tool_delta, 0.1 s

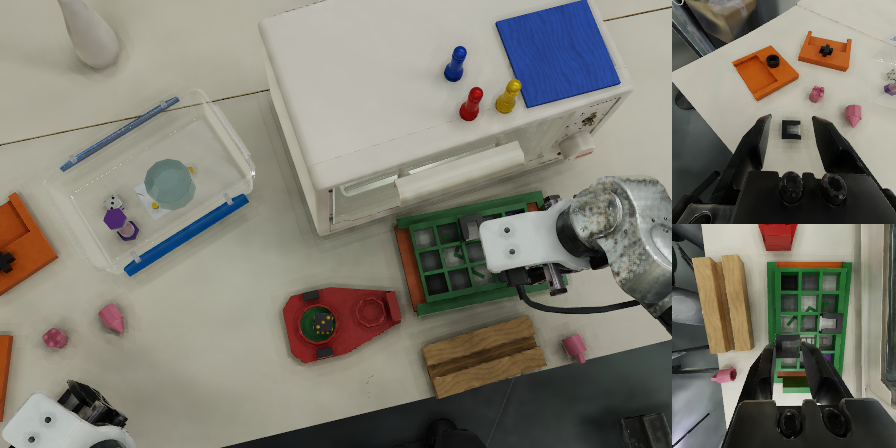R 188 765 160, -36 93 -9, -20 1 98, 25. L -276 767 19, -63 61 48, 61 0 79, 42. Camera 819, 0 97 26, 100 0 0

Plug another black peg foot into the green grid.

R500500500500500500475 L500500500500500500501
